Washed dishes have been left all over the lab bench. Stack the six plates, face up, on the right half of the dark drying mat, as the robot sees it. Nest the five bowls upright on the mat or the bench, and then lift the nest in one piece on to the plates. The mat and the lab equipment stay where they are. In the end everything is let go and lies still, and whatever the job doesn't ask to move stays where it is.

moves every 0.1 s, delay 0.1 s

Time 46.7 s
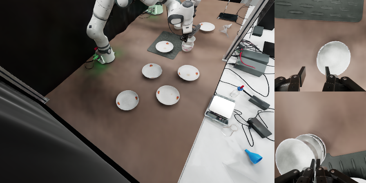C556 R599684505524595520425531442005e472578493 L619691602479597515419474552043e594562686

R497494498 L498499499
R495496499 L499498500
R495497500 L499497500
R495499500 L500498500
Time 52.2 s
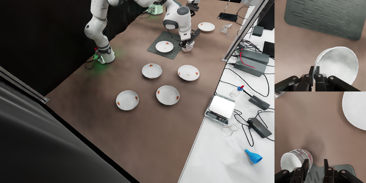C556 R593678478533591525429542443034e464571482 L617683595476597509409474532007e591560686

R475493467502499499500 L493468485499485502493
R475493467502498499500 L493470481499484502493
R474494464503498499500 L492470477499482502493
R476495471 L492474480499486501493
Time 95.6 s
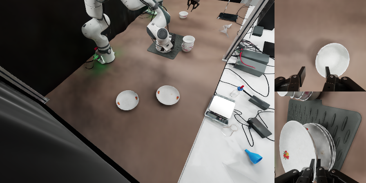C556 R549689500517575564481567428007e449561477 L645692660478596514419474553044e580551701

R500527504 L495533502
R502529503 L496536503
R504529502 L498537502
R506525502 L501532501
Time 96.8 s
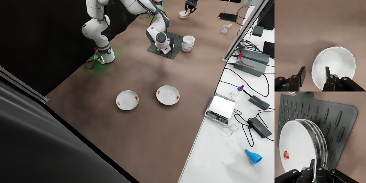C556 R547699501517576563482565426012e453564475 L641703662478597514419474553044e584553697

R501490492500500500505 L504508499501500500460
R495482483 L504504498501500500460
R490474475 L504500498501500500473
R484468464500502501500 L503491498501500500489
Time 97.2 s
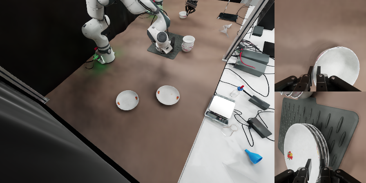C556 R550696500518576563483565426022e453564475 L641706662478597514419474553009e586555696

R480465457500503502500 L501484499501500500493
R477468458499504502500 L499480501501500500493
R474475456499505503513 L497470500501499500494
R472483455498505504513 L495461500501497501494
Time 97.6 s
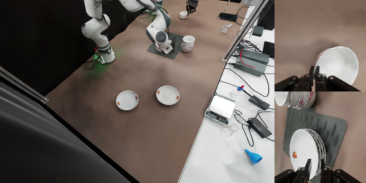C556 R549687489522574563481567428022e448561475 L643705661479597514419475553006e585554696

R469488454498506505513 L493452499501496501494
R471493464498504505500 L492456500501496500494
R471495464498505505500 L490451496501493500494
R470496462498505505500 L487448493501490500494
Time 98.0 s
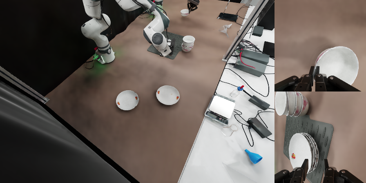C556 R547683477527574561476567430034e443559474 L644697659478597513419474552006e582553698

R469497457498506505500 L487443490501487500494
R470497463499504505500 L487450491501489500494
R470498461499505505500 L487450488501488500494
R471498460498505505500 L485451484501487500494
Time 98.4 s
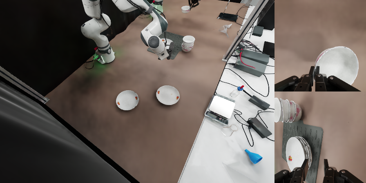C556 R544682465531574559470567432034e441558472 L644686655477597512414474545006e577550702

R471498456498506505500 L484449479501485501494
R473498464499504505500 L485456483501487501494
R474497463499505505500 L484461477501487501494
R475497460499505505500 L483465472501486501494
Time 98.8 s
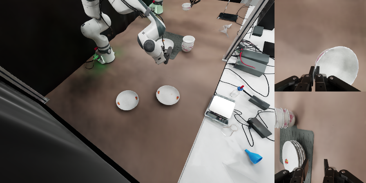C556 R540682454535575556465566434034e439558470 L642675649475596508410474534006e574549704

R475498456499506505500 L481466465501484501494
R477498464500505505500 L483471471501487501494
R476499462500505505500 L483474469501486501494
R476501460500506505500 L483477467502485501494
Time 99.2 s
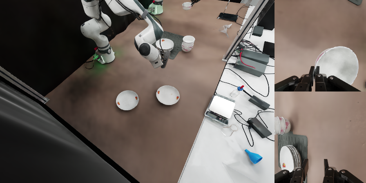C556 R537681442539575553460566436034e438558469 L640669638474596504406474523006e573549703

R476502456500507505500 L483479462502483501494
R478503463501506505500 L485483468502487501494
R479504462501506506500 L486487465502486502494
R480505460501506506500 L486490463502485502494
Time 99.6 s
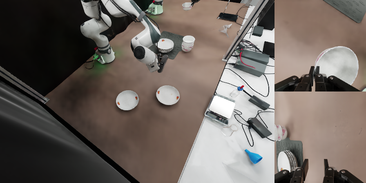C556 R533680431543576549455565438034e436558467 L637665628474597500404474511006e572549702

R479506455501507506500 L487492457502483502494
R481507463502506505500 L489493464503486502494
R480507461502506505500 L490494461502485502494
R479507459502506506500 L490495459502484501494
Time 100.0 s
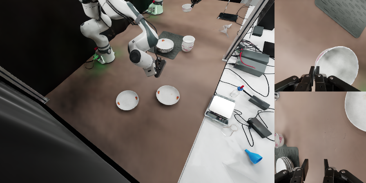C556 R530680419546576545450564442034e436559464 L633663616473596497404473498006e574550698

R479507455502507506500 L490495455502482501494
R481506463502506505500 L491495462501485500494
R480507462502506505500 L491495460501485500494
R479508460502506505500 L491496458501484500494
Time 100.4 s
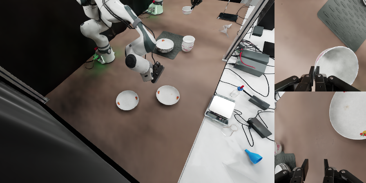C556 R527680408549577541446564446034e436561460 L631663605472596494405472485006e576552694

R479508455502507505500 L491495453501482500494
R481507463502505505500 L492495461501485500494
R480508461503506505500 L491496459501485501494
R480509460503506506500 L491496457501484501494
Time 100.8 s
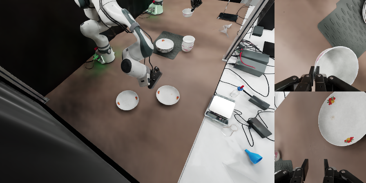C556 R525680396552577537442564450034e436564456 L628663593473596490408472472006e578554689

R479510455502507506500 L491495452500482500494
R480510463502505505500 L492495460500485500494
R479512462502505505500 L491495458501485500494
R479514461503505505500 L491495457501485500494
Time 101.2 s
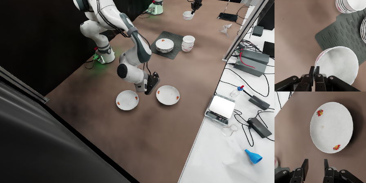C556 R522681384554577533438564454034e436567452 L626664581474596486413471459006e580557684

R478515456503506505500 L491494452501483500494
R480514463503505505500 L492494459500486500494
R482519466503505505500 L492495458501486500494
R484522471503504505500 L493495458501485500494
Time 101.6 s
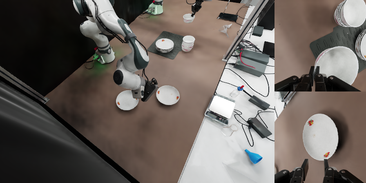C556 R519683373556577530435564458034e436571447 L623664569475595483420470448006e581560679

R485524473503504505500 L493494457501485500494
R486523475502504505500 L493494460501487499494
R487518482502503504500 L495495471501490499494
R491519487502502504500 L498495483501494498494
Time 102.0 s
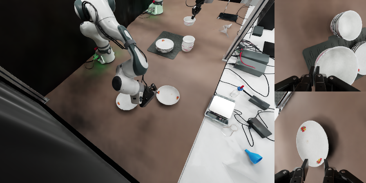C556 R517688366557577528433563461034e437575442 L621664558476595480427469439006e582563673

R494519491502502504500 L501494492501496498494
R496520492502502504500 L502493497501497498494
R497520493502503504500 L502492499501497498494
R497519493501503504500 L501493499501497498494
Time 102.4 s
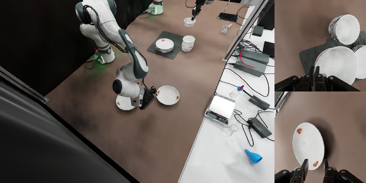C556 R517692364556578529432563462034e438578440 L621664555476595479429468437006e583565671

R497515494501503503500 L501494500501498498494
R498513496501502503500 L500495502
R499513498501502503500 L500497503
R500513498501502503500 L501498504
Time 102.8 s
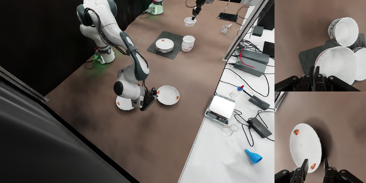C556 R518695364556578528432563463034e439580439 L621663554477595479430469436006e583565671

R500513499501502503500 L500498504
R498511498501502503500 L500498504
R497509497501502503500 L500498504
R496508496501502502500 L499498504
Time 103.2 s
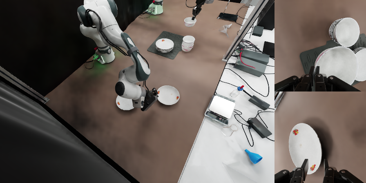C556 R519696365556578529431563463034e440581439 L621663554478595479430470436006e582565671

R496507496501502502500 L499499504
R495506497 L498500504
R496505498 L498501504
R496503498 L498501504
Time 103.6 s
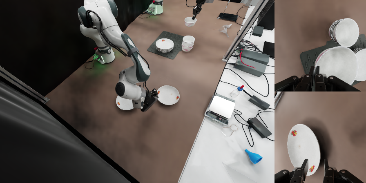C556 R519698364556578528430562465034e440581438 L621662554479595479430470436006e582565671

R496501499 L498501503
R496500499 L499500502
R497499500
R497499501
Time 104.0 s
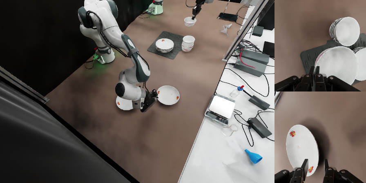C556 R519698363556578528430562465034e440582438 L621662555478596480430470435006e582564671

R498500502
R499500502
R499499502
R500499502
